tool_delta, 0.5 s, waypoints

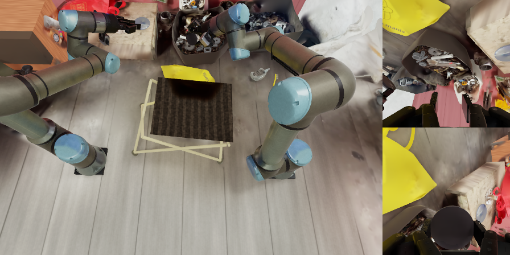R 19 815 824, -57 74 36, -68 -67 30, 63. L -245 756 843, 63 54 56, -71 11 69, 37. Camera 1104, 2 92 40, 100 -2 0

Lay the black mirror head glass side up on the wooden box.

R513643560466489519489 L461455514513492460499
